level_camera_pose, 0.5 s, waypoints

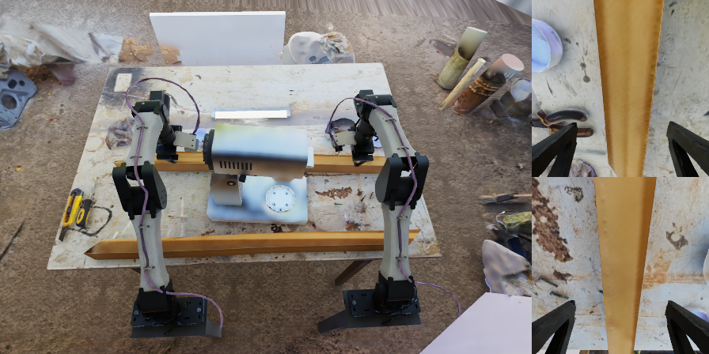R 319 876 590, 1 100 -2, 2 2 100, 76. L -314 876 602, 1 99 13, -2 13 -99, 75. Camera 976, 0 87 49, 100 -1 0
R580719397501600498502502600076 L421719401501599513498513401075

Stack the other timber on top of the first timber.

R580734397501600502502498600076 L421734401501600504498504400076
